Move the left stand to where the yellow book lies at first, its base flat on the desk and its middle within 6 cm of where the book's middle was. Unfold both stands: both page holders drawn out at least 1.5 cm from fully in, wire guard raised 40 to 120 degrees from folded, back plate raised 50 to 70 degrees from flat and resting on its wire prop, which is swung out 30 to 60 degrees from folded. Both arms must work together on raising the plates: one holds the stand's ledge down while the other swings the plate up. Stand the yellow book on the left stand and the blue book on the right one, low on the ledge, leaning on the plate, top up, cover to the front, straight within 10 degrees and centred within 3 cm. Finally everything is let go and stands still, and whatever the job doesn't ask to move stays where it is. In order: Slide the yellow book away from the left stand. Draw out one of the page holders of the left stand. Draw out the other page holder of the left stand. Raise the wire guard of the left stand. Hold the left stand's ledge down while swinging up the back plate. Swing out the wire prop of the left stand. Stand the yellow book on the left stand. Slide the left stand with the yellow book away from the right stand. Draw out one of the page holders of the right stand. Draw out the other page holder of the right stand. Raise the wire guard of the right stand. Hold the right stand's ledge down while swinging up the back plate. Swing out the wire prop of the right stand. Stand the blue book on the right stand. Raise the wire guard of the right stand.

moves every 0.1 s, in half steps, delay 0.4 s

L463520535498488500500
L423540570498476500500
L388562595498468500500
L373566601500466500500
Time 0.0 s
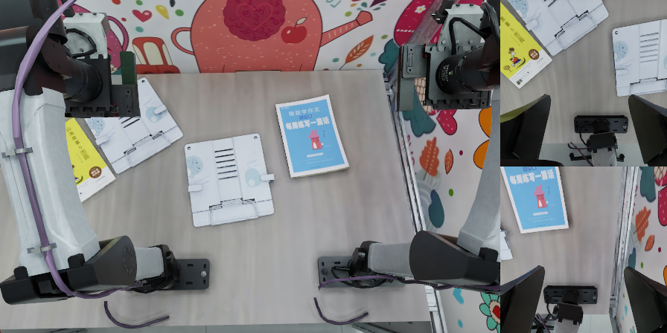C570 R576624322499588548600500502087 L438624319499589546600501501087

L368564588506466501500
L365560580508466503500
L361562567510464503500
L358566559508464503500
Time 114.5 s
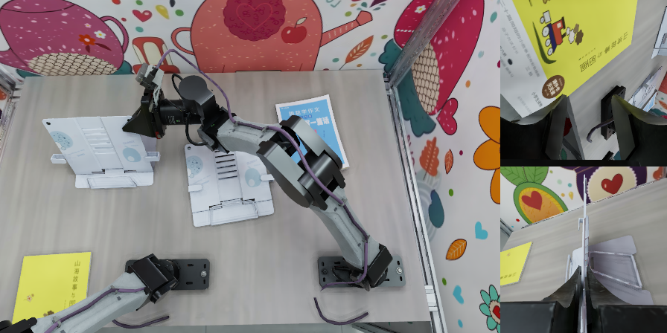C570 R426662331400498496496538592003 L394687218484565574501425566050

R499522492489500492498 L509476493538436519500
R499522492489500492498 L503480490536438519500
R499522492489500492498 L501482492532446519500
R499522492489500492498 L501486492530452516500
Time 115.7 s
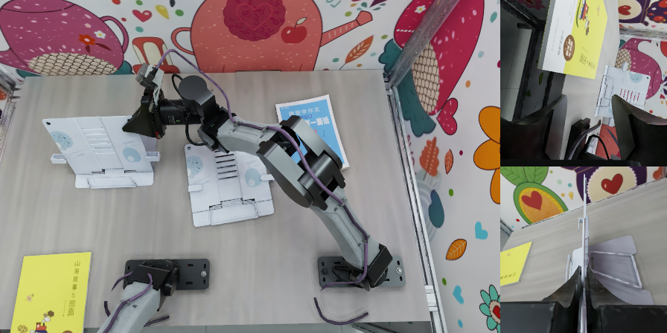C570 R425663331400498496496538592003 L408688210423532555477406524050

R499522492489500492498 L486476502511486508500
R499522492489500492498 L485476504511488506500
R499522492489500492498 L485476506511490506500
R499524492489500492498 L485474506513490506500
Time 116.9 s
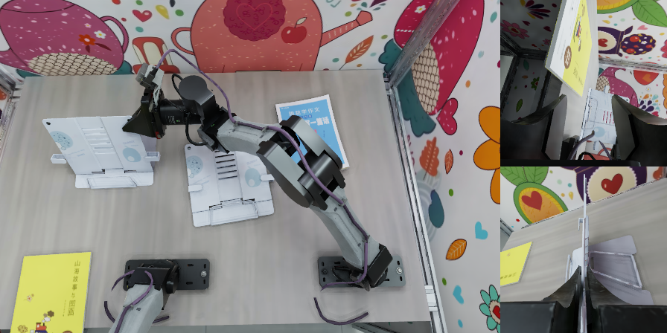C570 R425663331400498496496538592003 L409688207411521540481402509050

R499522492489500492498
R499522492489500492498
R499522492489500492498
R499522492489500492498
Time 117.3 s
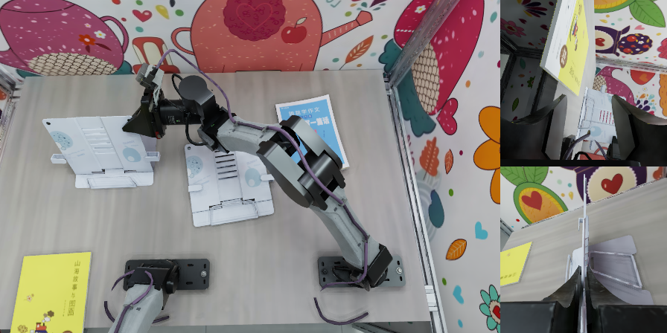C570 R425663331400498496496538592003 L409687207411521540481402507050

R499522492489500492540
R499524492489500492540
R499508494492500497536
R492448499506500513509
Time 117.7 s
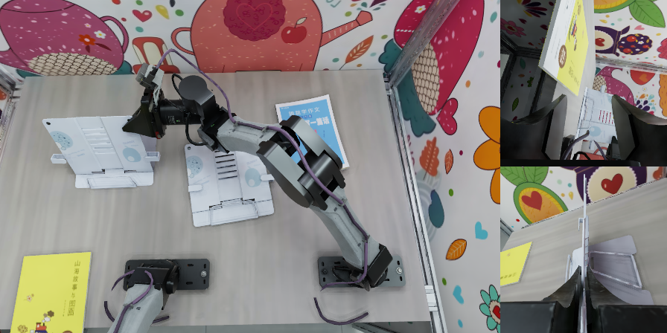C570 R425663331400498496496538592003 L409686207411521540481402507050

R487406504517500525505
R487404506519500525500
R487404506519500525500
R487410506517500523500
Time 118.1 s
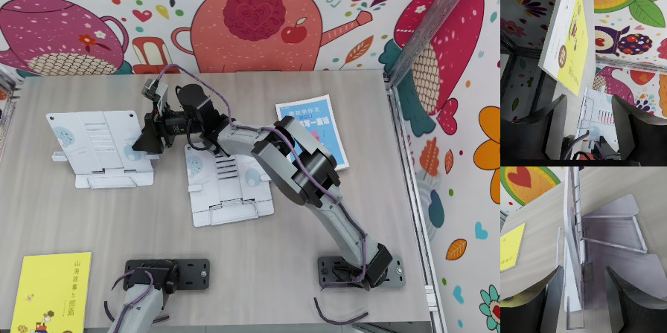C570 R428679329401513495502550586049 L409686207411521540481402507050

R489418507515502520500
R491436505514502516500
R495464505509502511500
R497492506
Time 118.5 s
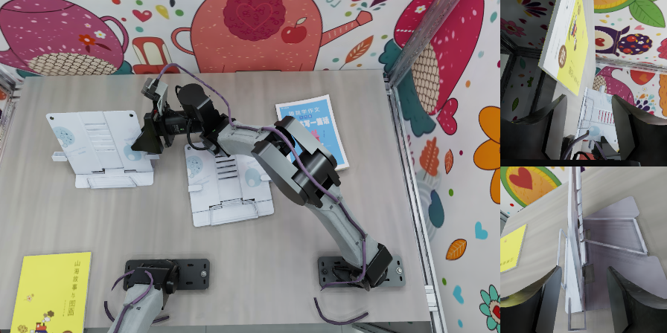C570 R427675329401510496501549587049 L409686207411521540481402507050

R499510504
R500516502
R500516500
R500516500
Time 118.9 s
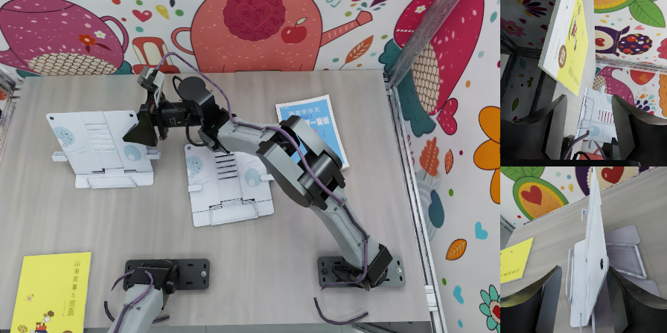C570 R426665330400501496497543590049 L409686207411521540481402507050

R500516500
R502516502
R502516502
R500516502
R500516500
R546506502499500496511 L500520498
R594498505499500496511 L500540498500502502500
R608460507484508496506 L500558498
R600396522480518501500 L498572498502504500500
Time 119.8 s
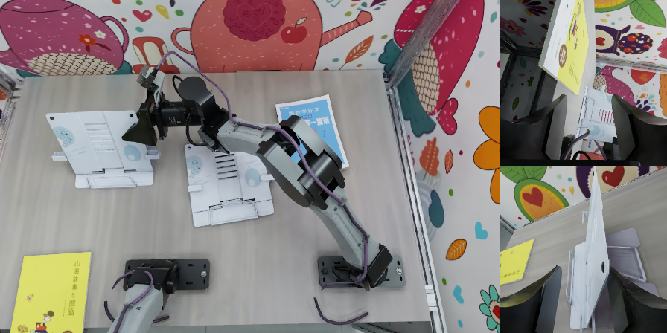C570 R426665330400501496497542590049 L409687207411521541480402507050

R576344523471526506500 L499560496
R565344511459532502500 L499542494494504501500
R569374510444538498500 L501526494494502501500
R577408513432544492500 L501522494
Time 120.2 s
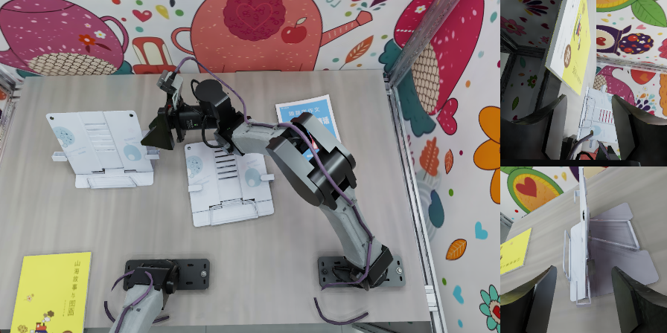C570 R440666333400506502505550586060 L409691208411520541480402505050

R589432515424550493500 L501522496
R600440518422554495500 L501520496
R611448512421558499500 L501518496
R618454507423560503500 L500512498
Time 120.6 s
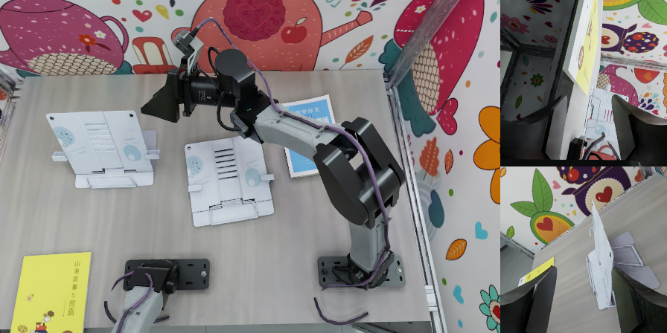C570 R448637335401500517513563576060 L409693208412521542480402507050

R625474500422562507500 L500506498
R632488494424564511500
R633512490425566516500
R633526487429568518500
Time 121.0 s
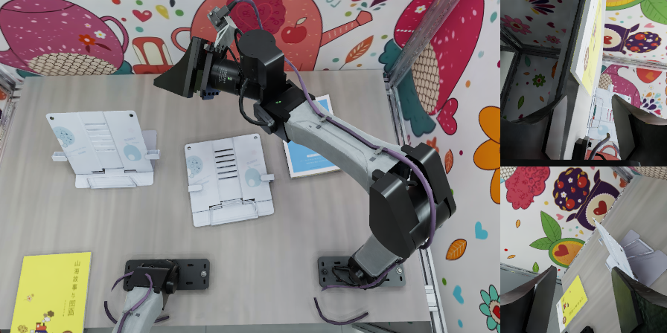C570 R463622337409508541528584547060 L409696207412521542480402508050

R617536486441560516500
R603540488454550514500
R588542490462542513500
R582544489466538511500
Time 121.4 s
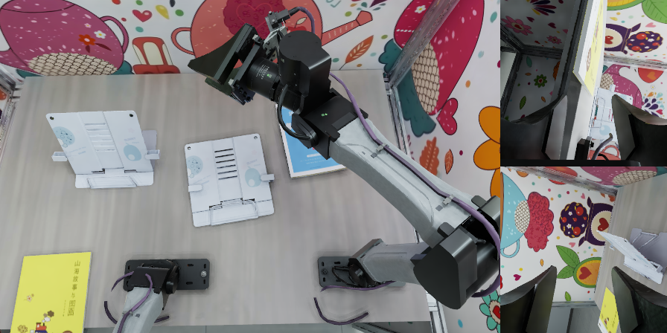C570 R482616335424516563528596509060 L409696207412521542481402509050

R558536492475526507500
R535526495483516504500
R518522499488510500500
R515524496490506497500
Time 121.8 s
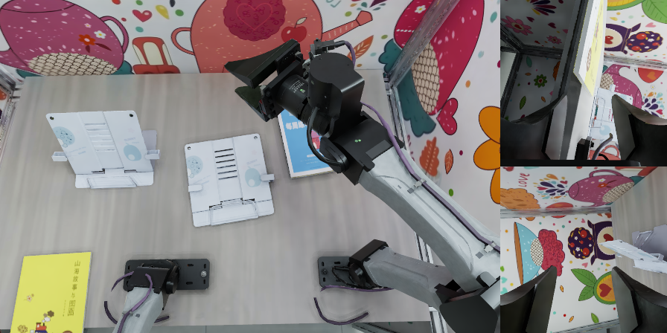C570 R496619333438523575519597486060 L409696207412521542481402509050

R513524496492504497500
R511520495495504495500
R511516495494502497500
R508508497
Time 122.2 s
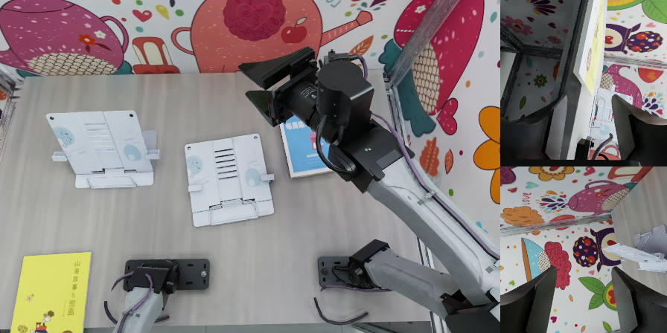C570 R499619333441525577515597480060 L409696207412521542481402509050

R505504497
hold
hold
hold
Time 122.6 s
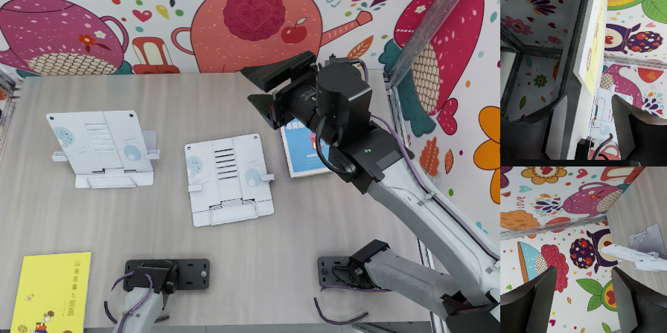C570 R500621332443528577516596477060 L409696207412521542481402509050

hold
hold
L480504509
L461508521
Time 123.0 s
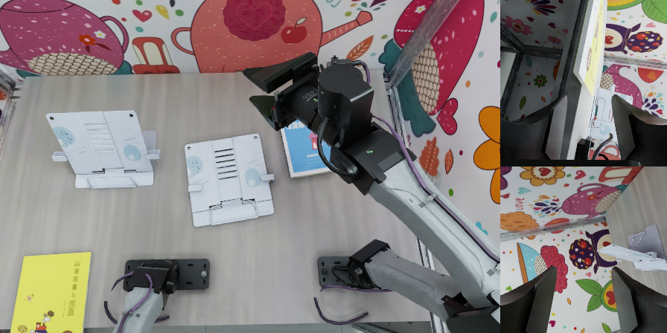C570 R500622332443529577516596477060 L409696207412521542481402509050

L446512527
L444508522
L451502507497492504500
L465494493495488505500
L467488489493488507500
L469486492493490507500
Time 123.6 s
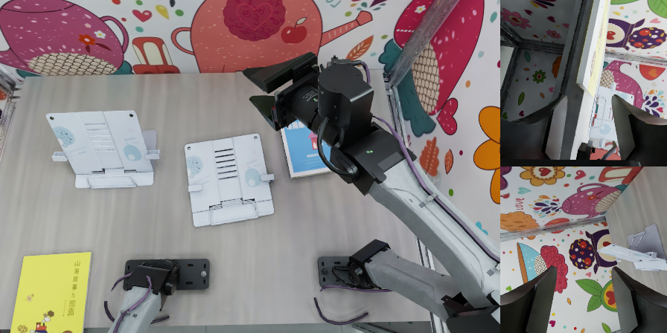C570 R500622332443529577516596477060 L403699213415522548479403507050

L469484494493492507500
L468484496493492507500
L470484496493492507500
L471484494495492509500
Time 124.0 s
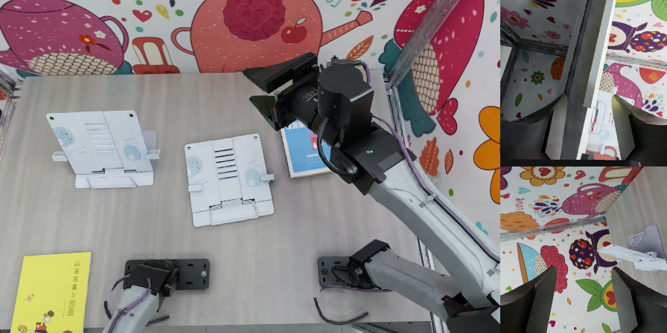C570 R500622332443529577516596477060 L400701214414522546478403506050

L473484492495492509500
L477482491495492509500
L483480492495492509500
L485478490493492509500
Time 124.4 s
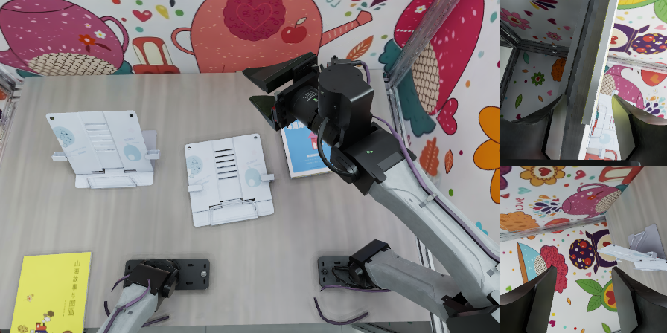C570 R500622332443529577516596477060 L397702215415524546477403507050

L485478490492494511500
L487476490492494511500
L487478490494494511500
L489480492495496509500
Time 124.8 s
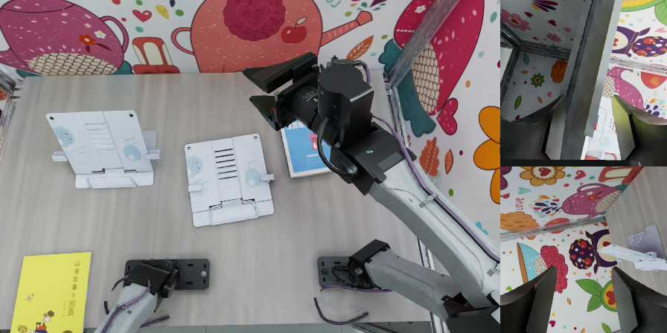C570 R500622332443529577516596477060 L396703215414524545476403506050

L493488495497496506500
L496494499
hold
hold
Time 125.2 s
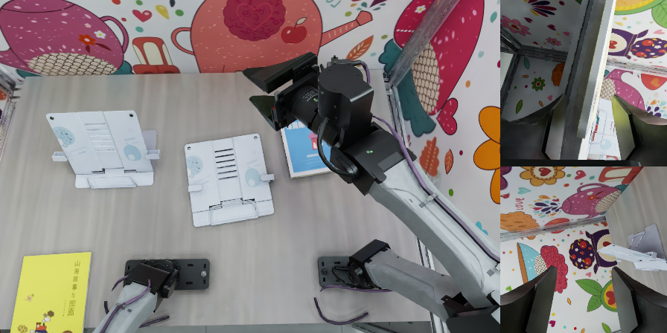C570 R500622332443529577516596477060 L395700214413522543479402508050

hold
hold
hold
L502490500500502500460
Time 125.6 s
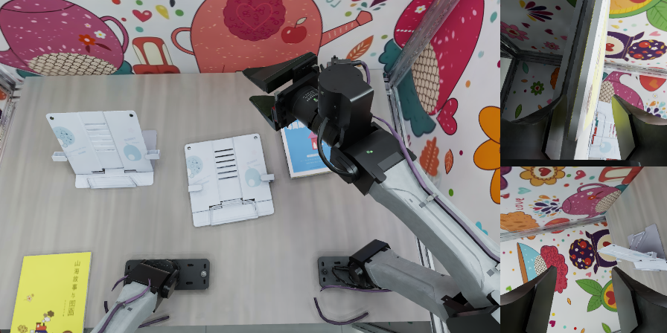C570 R500622332443529577516596477060 L394700214412521542481402508050

L502478500500502500460
L502468500500500500466
L502464500498502498487
L504472501492504497492
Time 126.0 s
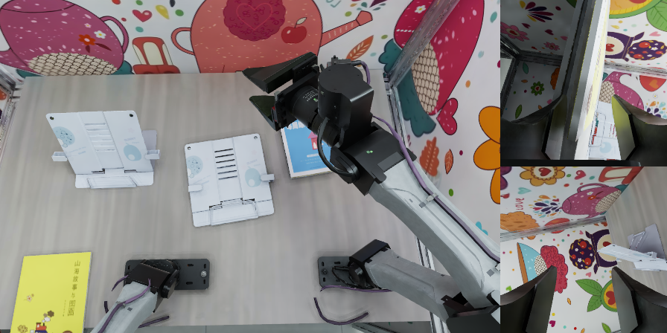C570 R500622332443529577516596477060 L394700214412521542481402508034

L508478503493506493494
L509478505497506492494
L509476507501506492494
L509484509503506492494
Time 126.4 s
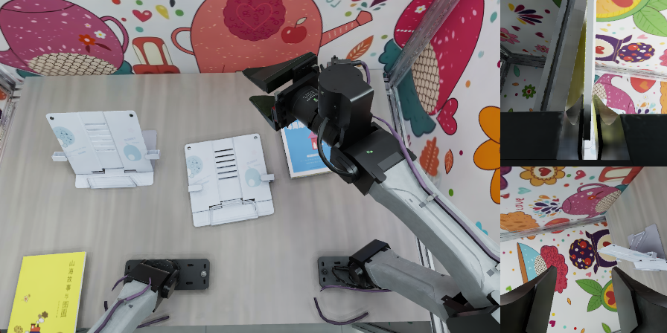C570 R500622332443529577516596477060 L393693213410518540483402506007

L509490507503504492494
L507492505505504493494
L505492505505504495494
L505494505505502495494
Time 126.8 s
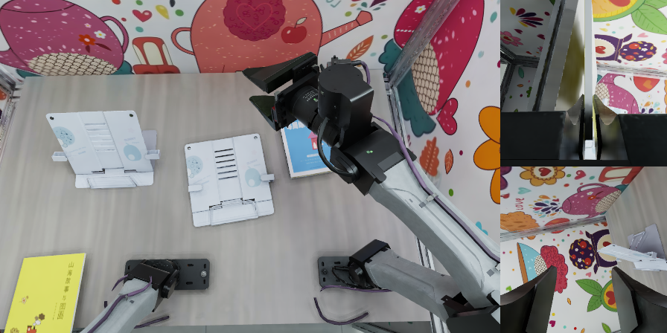C570 R500622332443529577516596477060 L393689213411519541483402510007

L504494503505502495494
L504494503
L502494500
L502494500
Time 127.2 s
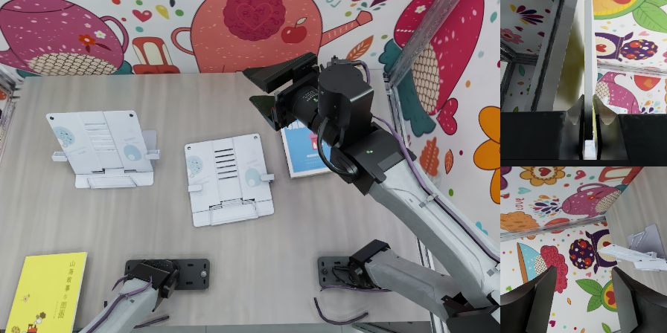C570 R500622332443529577516596477060 L394689214411520541482402509007

L500496498
hold
hold
hold
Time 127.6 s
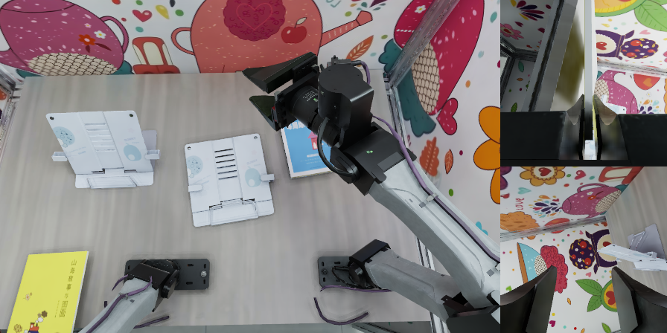C570 R500622332443529577516596477060 L394689214412522543480402508007

hold
L481446520500504500494
L464392539500510500494
L447356573502516498494
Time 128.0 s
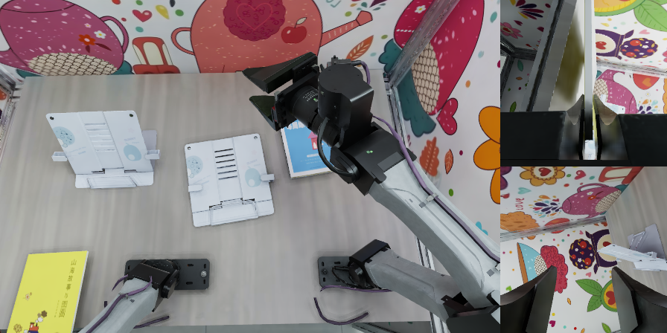C570 R500622332443529577516596477060 L394689214412522543480402508007

L442354599513518496494
L439372615523518491494
L434384612523516491494
L440390613521516493494
L448392614517516494494
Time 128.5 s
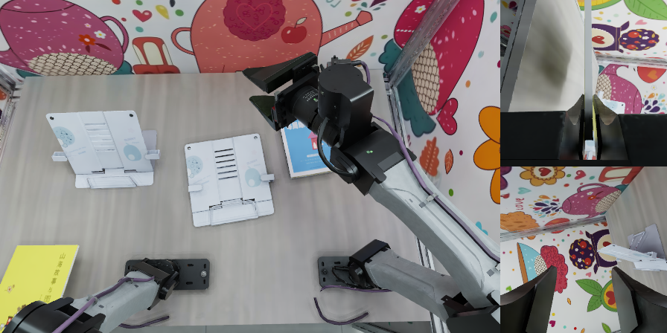C570 R500622332443529577516596477060 L387669223417525550482404520007

L455396617513516494494
L457398619511514493495
L474416628507516495495
L487426636504516499494
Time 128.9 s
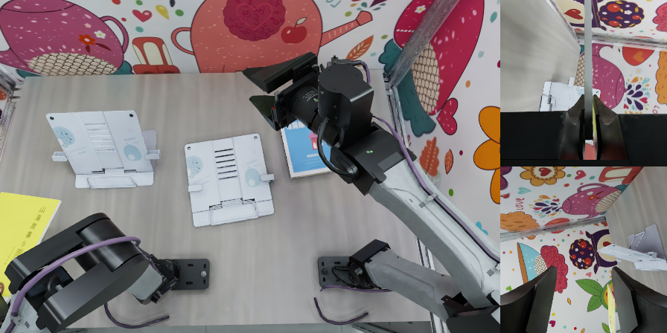C570 R500622332443529577516596477060 L380649246426525563481403516007

L502438640502516502495
L512446641501514506495
L531462636503512507495
L544478631503510508495
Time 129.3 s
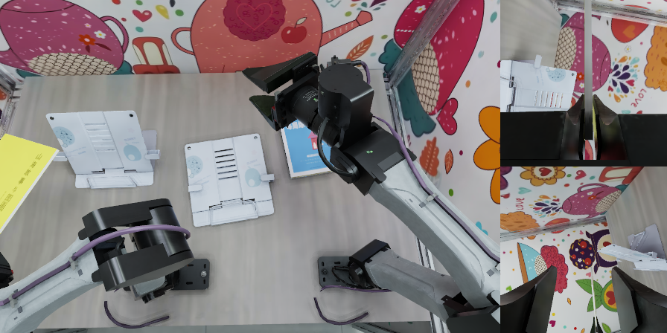C570 R500622332443528577516596477060 L381637271441526576477404515006

L560482622505510509495
L569476615506510513495
L578468602510508516494
L587462597512506518494
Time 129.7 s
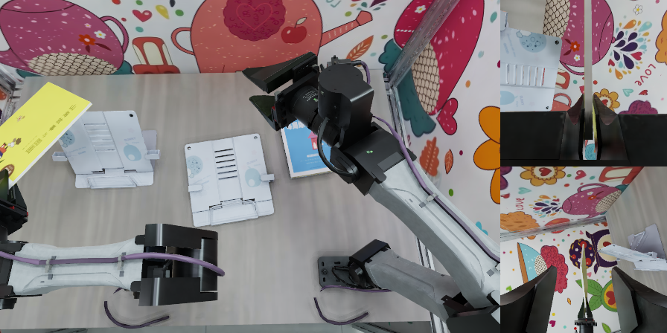C570 R500622332443528577516596477060 L393633297458529586475405520007

L598458580516506516494
L603454569518504515494
L588454551521498511494
L573454541521494509494
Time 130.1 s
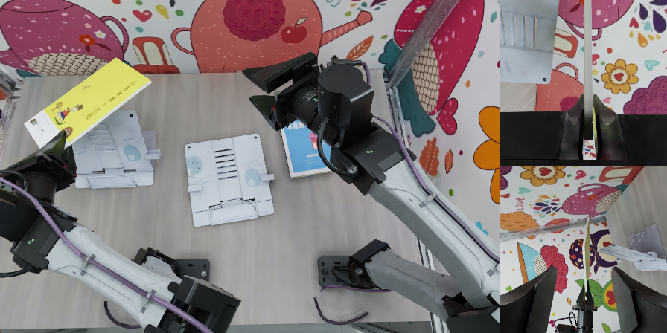C570 R500622332443528577516596477060 L416635315477534591476407528007

L550456531522490505494
L540454528523488505494
L509452525526482504494
L482446526528478504494
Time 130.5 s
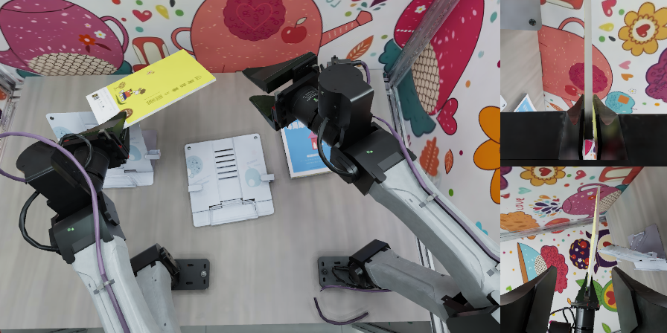C570 R500622332443528577516596477060 L442634323494534594484407533007

L464444525530476504494
L464442525530478504494
L470440524530482504494
L472438524530484502494
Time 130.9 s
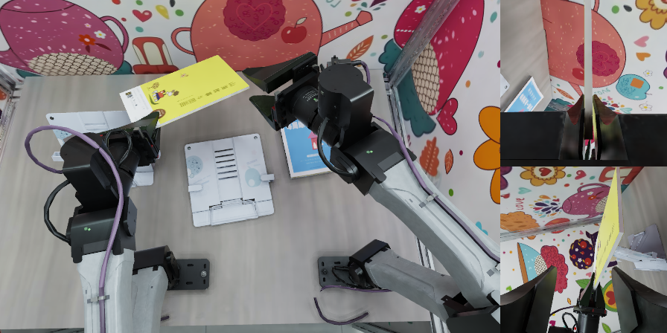C570 R500622332443528577516596477060 L452636323498537593486408536007

L476438525532488504494
L484438524532492504494
L489436523532496504494
L493434519529498506494
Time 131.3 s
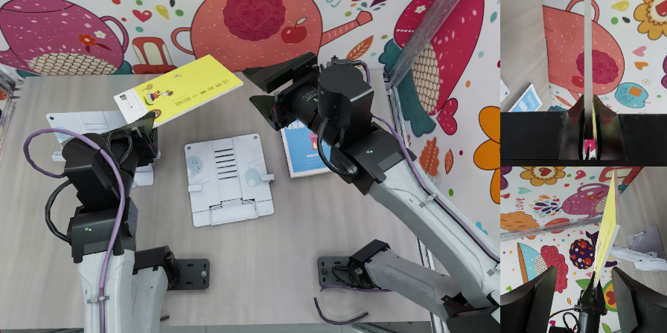C570 R500622332443528577516596477060 L450636323492538592484408536007

L497440518527500506494
L500448514523502505495
L498456512520502505495
L501466508514502502494
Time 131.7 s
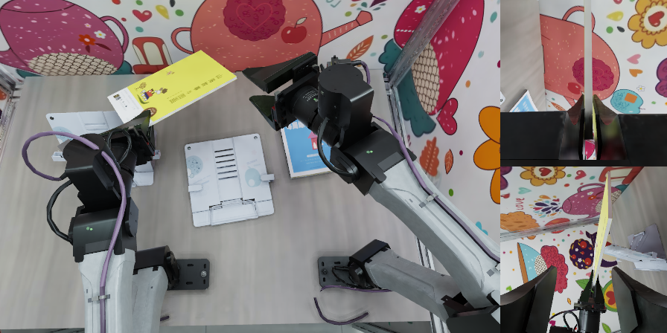C570 R500622332443528577516596477060 L448635324489534593483407532007

L503476507510502501494
L503486505506502501495
L502490502
L502496500
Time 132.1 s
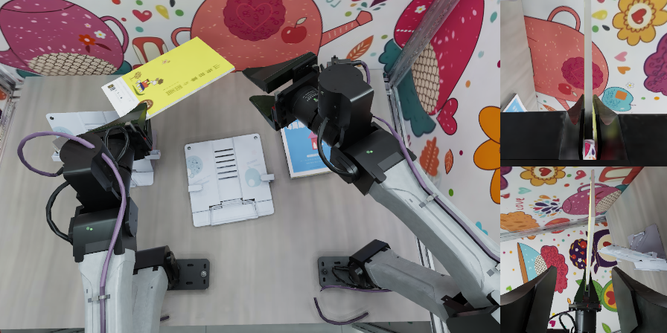C570 R500622332443528577516596477060 L447631326488527595484405525007

hold
hold
hold
R484506524
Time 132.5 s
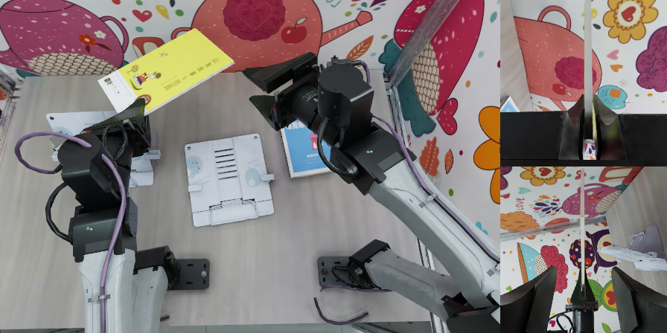C570 R500622332443528577516596477060 L447629326488524596485404522006

R467512548
R460514557
R455504564
R457484563510500503500
R457474561511500506500
R468476542509500505500
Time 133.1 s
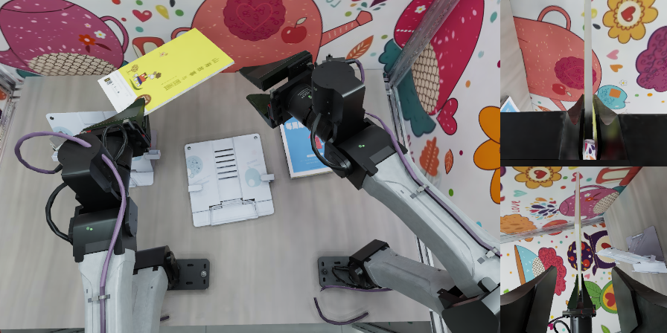C570 R497628337444532576519595473060 L447629326488524596485404522007

R473478535507500505500
R473480531508500503500
R473482533508500503500
R474488529
